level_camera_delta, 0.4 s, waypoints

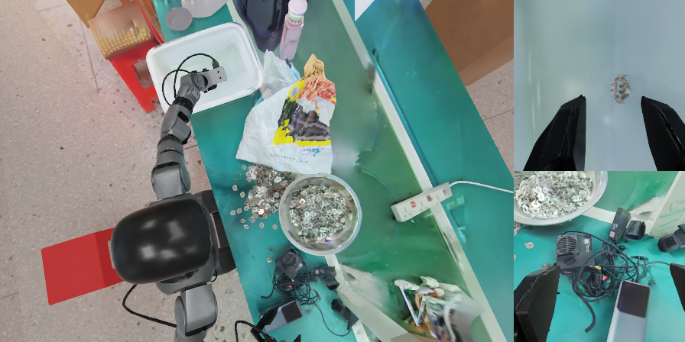R 75 662 -276, 62 59 52, 64 1 -77, 80. L -170 847 517, 26 78 57, 31 49 -81, 37. Camera 875, 0 98 18, 100 0 0

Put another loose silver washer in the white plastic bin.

L508493504503502499501
